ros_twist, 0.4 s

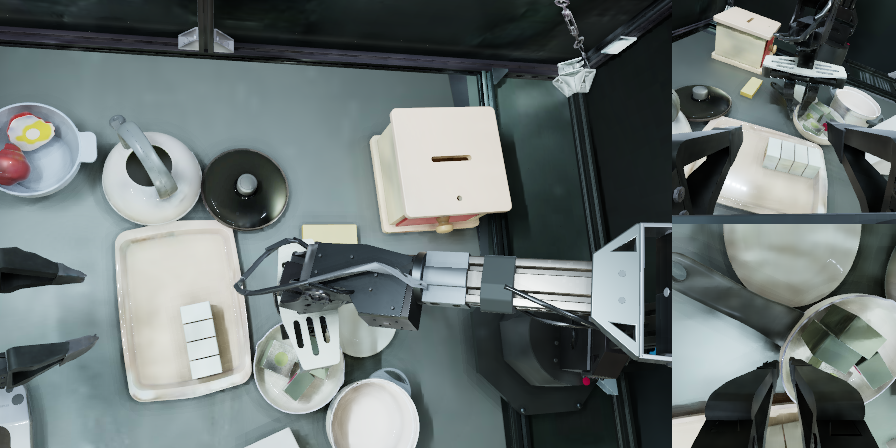R 35 -108 27, -16 -3 -99, -98 -12 17, 7. L 50 120 177, 14 -94 -30, -93 -23 28, 62. Camera 1 -1 774, 21 -22 -95, -5 -97 22

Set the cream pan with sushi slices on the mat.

right_twist: {linear: {x: 0.003, y: 0.000, z: 0.023}, angular: {x: 0.00, y: 0.00, z: -0.02}}
right_gripper: {position: 0.022}
left_twist: {linear: {x: 0.000, y: 0.000, z: 0.000}, angular: {x: 0.00, y: 0.00, z: 0.00}}
left_gripper: {position: 0.062}
